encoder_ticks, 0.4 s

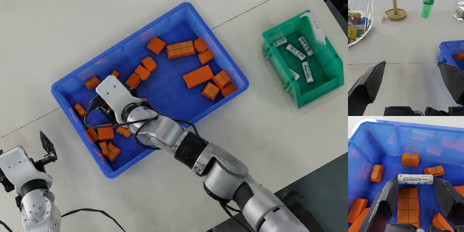R joints -69 -1 29 56 40 33 -14, 455 24 35, 75 26 -61, 34 -94 1, 50. L joints -32 30 10 -11 -34 62 10, 410 220 117, 90 1 -43, 1 -100 1, 81. Camera 150 7 1017, 19 -9 -98, -43 -90 0
1260,2036,2383,2680,2500,2426,1892,50,1685,2385,2166,1923,1662,2754,2157,81

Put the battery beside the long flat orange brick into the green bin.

1291,1984,2351,2487,2556,2563,1815,7,1685,2385,2166,1923,1662,2754,2157,82
